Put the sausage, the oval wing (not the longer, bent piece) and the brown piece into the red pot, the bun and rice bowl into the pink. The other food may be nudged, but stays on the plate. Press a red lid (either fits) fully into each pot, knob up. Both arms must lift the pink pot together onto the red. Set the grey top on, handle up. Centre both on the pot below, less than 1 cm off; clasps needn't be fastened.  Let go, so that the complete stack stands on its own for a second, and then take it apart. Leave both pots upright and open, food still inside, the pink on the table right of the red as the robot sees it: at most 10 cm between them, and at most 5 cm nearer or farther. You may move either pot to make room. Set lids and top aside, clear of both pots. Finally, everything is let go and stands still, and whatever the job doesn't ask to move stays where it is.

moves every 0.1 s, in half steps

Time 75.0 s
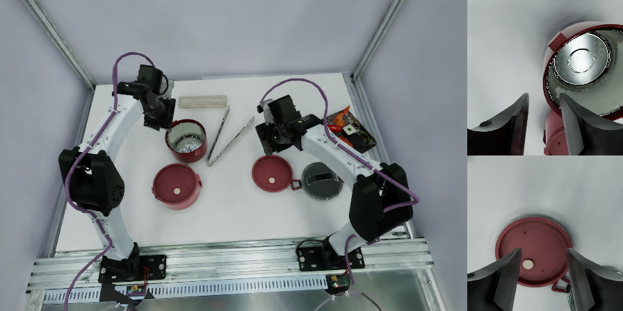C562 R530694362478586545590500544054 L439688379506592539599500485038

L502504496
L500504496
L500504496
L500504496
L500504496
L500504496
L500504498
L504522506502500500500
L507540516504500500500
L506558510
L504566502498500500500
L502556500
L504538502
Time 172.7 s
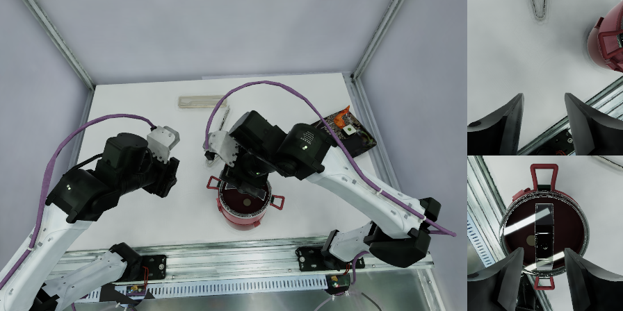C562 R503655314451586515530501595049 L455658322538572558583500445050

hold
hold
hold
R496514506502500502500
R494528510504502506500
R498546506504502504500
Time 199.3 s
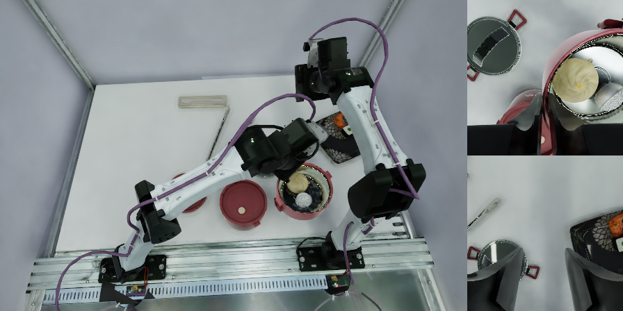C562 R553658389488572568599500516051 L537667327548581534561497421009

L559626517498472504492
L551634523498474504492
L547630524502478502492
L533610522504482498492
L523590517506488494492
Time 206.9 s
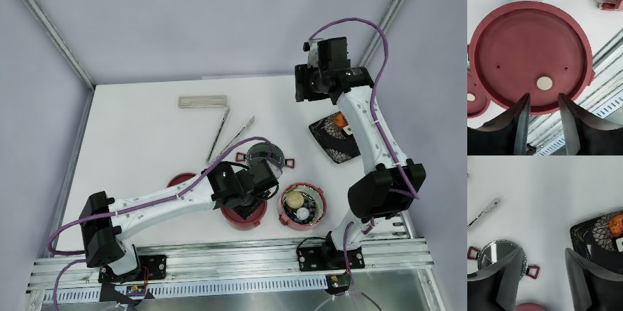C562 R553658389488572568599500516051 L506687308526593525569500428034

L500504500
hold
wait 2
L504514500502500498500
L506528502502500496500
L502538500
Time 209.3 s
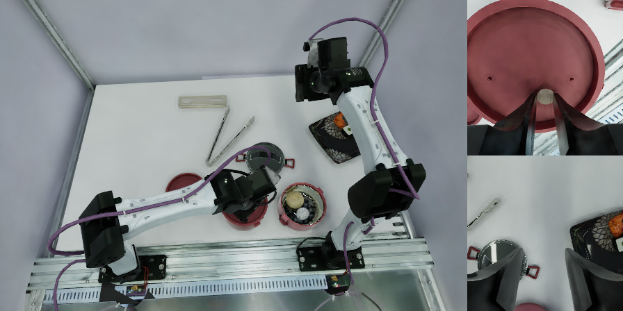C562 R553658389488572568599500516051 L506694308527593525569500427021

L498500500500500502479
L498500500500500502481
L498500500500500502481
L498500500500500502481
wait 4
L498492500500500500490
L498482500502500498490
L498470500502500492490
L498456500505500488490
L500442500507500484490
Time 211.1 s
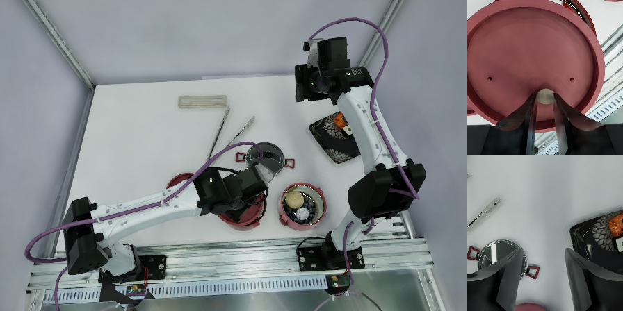C562 R553658389488572568599500516051 L501685306529592527569499427020

L511412521505514482490
L508410540505518478490
L466446574503516484490
L433472601503514488490
L412492616502514492490
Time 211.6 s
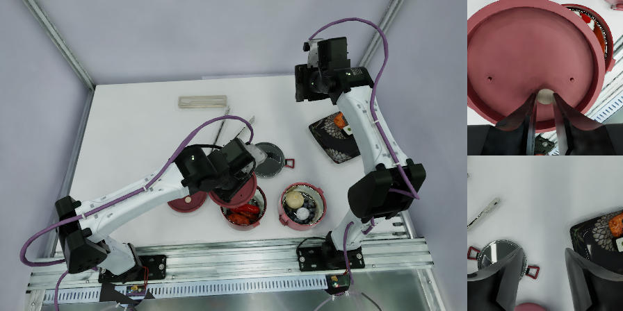C562 R553658389488572568599500516051 L494676319533590528567499426020

L402512615502516494490
L406524614500520496490
L412530616502520496490
L418534624504520494490
L421544630504520494490
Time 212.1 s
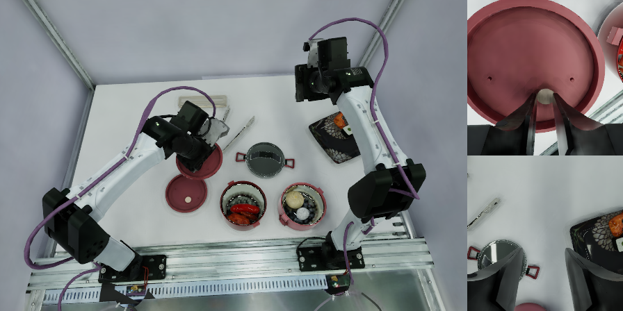C562 R553658389488572568599500516051 L469682342527593525567500426020

L425554638506518494490
L431552645512516493490
L441558645516514491490
L449566642521512489490
L464580614517510489490
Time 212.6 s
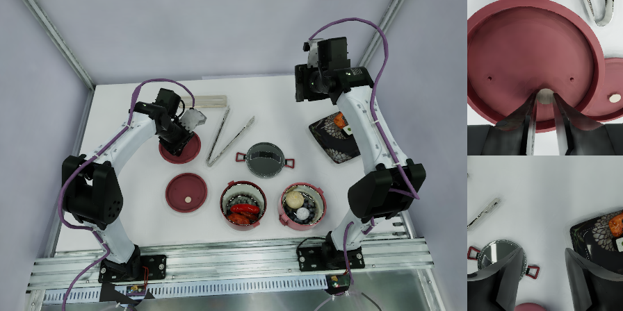C562 R553658389488572568599500516051 L449700362523595520566500425020

L478588589515510489490
L499576558513508489490
L508570532509508488490
L513554515505506488490
L515540513505506488490
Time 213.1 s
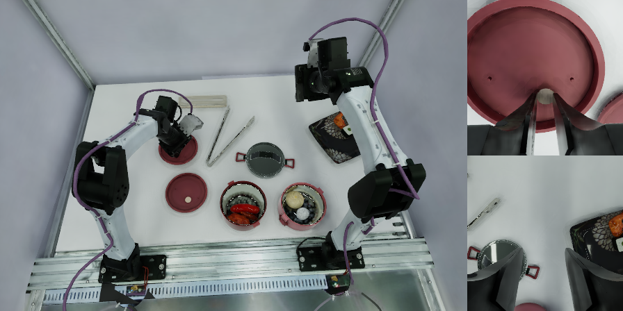C562 R553658389488572568599500516051 L446714368523595520565500424020

L515522515507504486490
L515510517507504486490
L513508515507502488517
L513506511505502488517
L511506511505502488516
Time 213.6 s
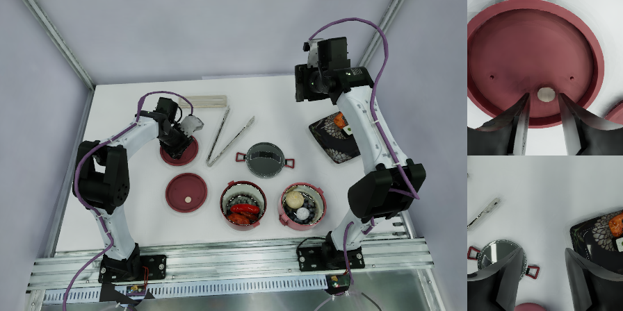C562 R553658389488572568599500516051 L446715369524595521564501423035

L512506509503502488500
L510506506502502490500
L508504506502502494500
L506504502
L504504500
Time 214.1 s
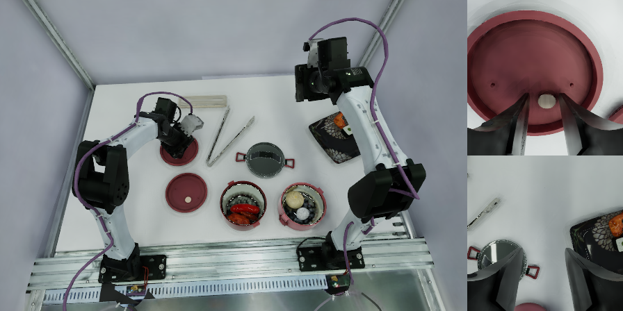C562 R553658389488572568599500516051 L447716370528593523563499423036

hold
hold
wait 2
L495476482494498500509
L492452468488498499509
L490414465488498497527
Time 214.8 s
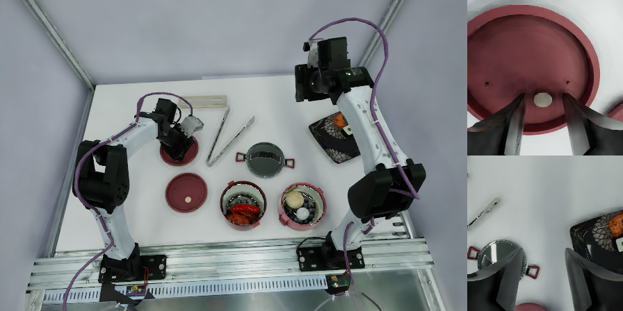C562 R553658389488572568599500516051 L447716367528594518563496423047

L487374471494496496521
L487340487504496494530
L488326493510496493516
L492334500512496495511
L492352500510498494500
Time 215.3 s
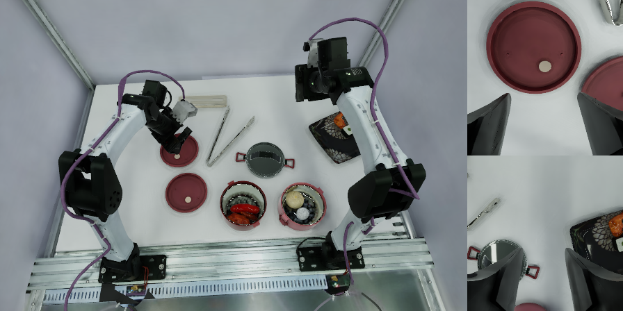C562 R553658389488572568599500516051 L446693368530593521564496424080

L494384500508498496500
L494406500508498496500
L494434494506498498500
L496452492
L496462494
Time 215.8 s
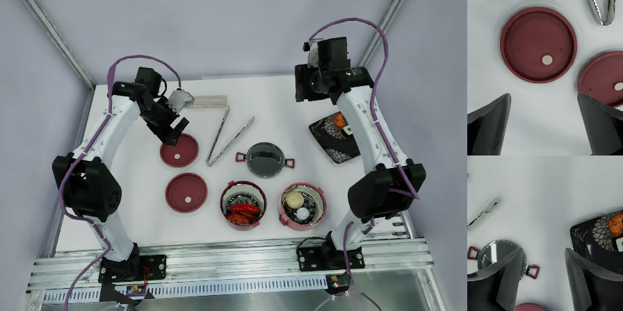C562 R553658389488572568599500516051 L445684368531592523565497424080

L496462498506498498500
L498462500508498498500
L498460502508498498500
L498464502508498498500
L498468502508500498500
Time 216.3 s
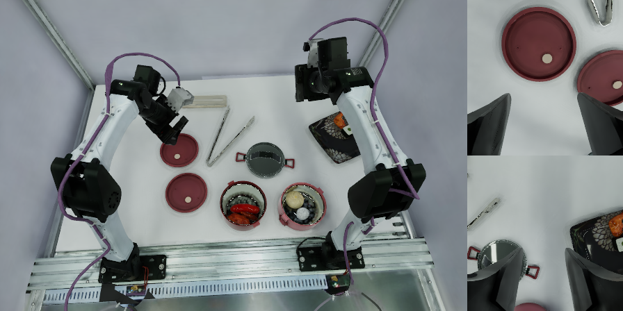C562 R553658389488572568599500516051 L445681368531592524565498424080

L498480500
L498494498
L500504500
L500508500
L502508500
L502508500
L502508500
L500508500
L500508500
L500506500
L500506500
L500506500
L500506500
L500506500
L500506500
L500506500
L500506500
L500506500
L500506500
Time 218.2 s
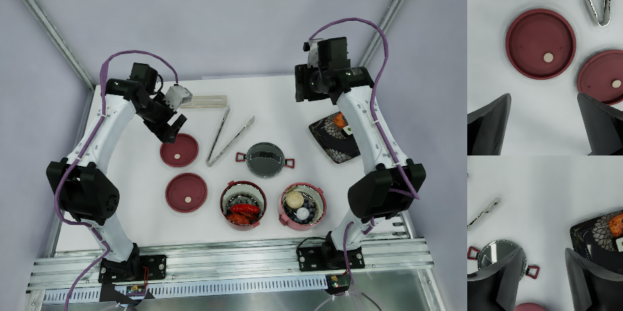C562 R553658389488572568599500516051 L445679368532591526565499424080

L500506500
L500504502
hold
hold
hold
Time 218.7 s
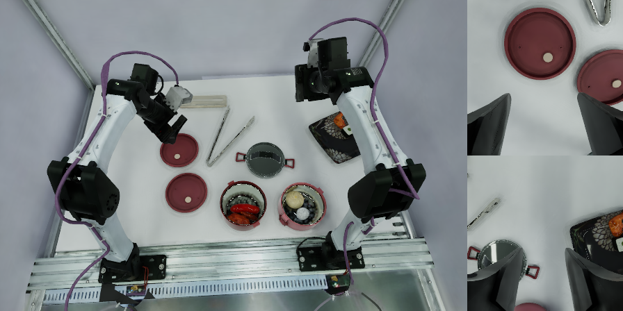C562 R553658389488572568599500516051 L445679368532591526565499424080

hold
hold
hold
hold
hold
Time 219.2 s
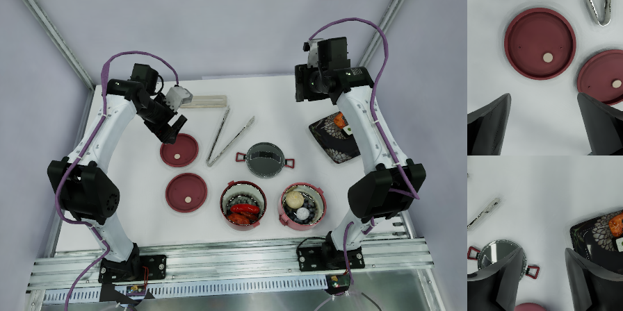C562 R553658389488572568599500516051 L445679368532591526565499424080

done
